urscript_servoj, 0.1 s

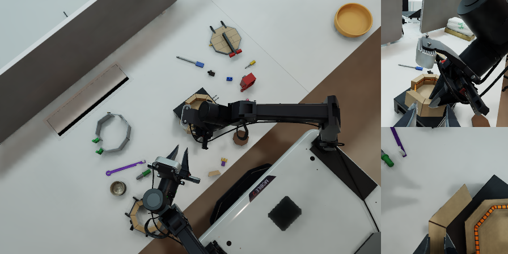R joints 44 111 102 -44 -3 7, 368 52 165, 36 44 -82, 62 -77 -14, 15. L joints -2 68 45 12 60 3, 331 145 263, 46 -88 -12, -86 -48 18, 29. Camera 204 200 1200, 17 -13 -98, -69 -73 -2
servoj([0.7616, 1.9319, 1.7726, -0.7752, -0.0524, 0.1271]) # right
rq_move(210) # right
servoj([-0.0373, 1.1934, 0.7780, 0.2125, 1.0439, 0.0473]) # left
rq_move(171) # left

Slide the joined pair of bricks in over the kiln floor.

servoj([0.7919, 2.0125, 1.8468, -0.8355, 0.0454, 0.0799]) # right
rq_move(255) # right
servoj([0.0827, 1.1860, 0.8357, -0.0584, 1.1663, 0.3571]) # left
rq_move(168) # left
